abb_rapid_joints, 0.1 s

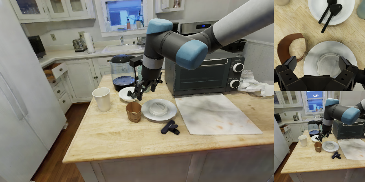R joints -181 -63 97 -139 -90 -5, 681 127 108, 26 0 -97, 8 -100 3, 85. Camera 319 460 405, 69 -53 -49, -64 -76 -7
MoveAbsJ [-180.5,-62.9,97.0,-139.4,-90.1,-5.5], vmax, fine, tool0;
g_MoveTo 84.8;

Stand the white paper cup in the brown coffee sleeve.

MoveAbsJ [-173.7,-57.6,96.1,-156.8,-96.0,6.0], vmax, fine, tool0;
g_MoveTo 85.0;
